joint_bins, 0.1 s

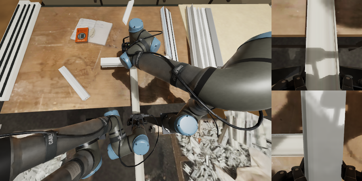R joints -49 -106 -102 -63 89 -49, 511 -38 94, 0 0 -100, 100 0 0, 64. L joints -163 -87 -148 -29 112 -73, 64 -21 10, 41 0 -91, 0 -100 1, 58. Camera 70 6 737, 28 -5 -96, -7 -100 3

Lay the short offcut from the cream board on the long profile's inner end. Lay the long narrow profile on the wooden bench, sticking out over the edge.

129 124 128 132 128 129 69 128 128 128 129 128 128 52
